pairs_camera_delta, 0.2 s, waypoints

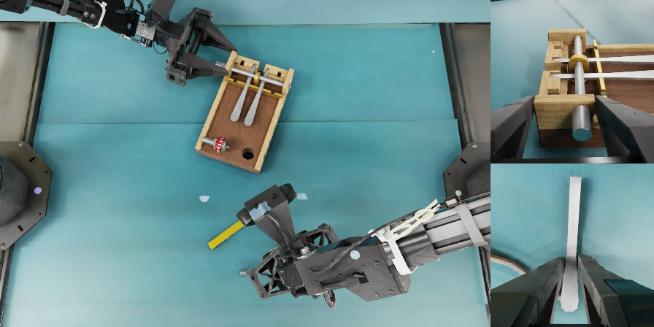R 73 167 651, -7 16 98, 86 -50 14, 7. L -35 -205 721, 94 35 4, -33 91 -27, 45. Camera 685, 0 -28 -96

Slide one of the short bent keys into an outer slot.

R: position x=-1 y=-23 z=-18 rotation rx=-0.9 ry=-0.6 rz=+3.5 grip=-7 | L: rotation rx=+0.0 ry=-0.1 rz=+0.0 grip=-45
